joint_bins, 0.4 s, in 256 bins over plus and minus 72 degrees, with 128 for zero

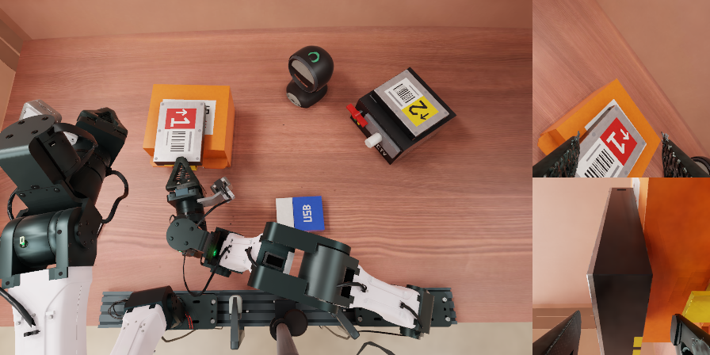R joints 73 139 76 63 60 90, 304 218 124, 98 21 -1, -1 0 -100, 54. L joints 9 55 58 -34 -1 -45, 312 306 308, 84 15 -51, 48 -63 61, 52. Camera 58 28 787, 31 1 -95, -1 -100 -2

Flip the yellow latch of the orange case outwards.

125 130 132 125 125 129 149 128 128 128 128 128 128 140
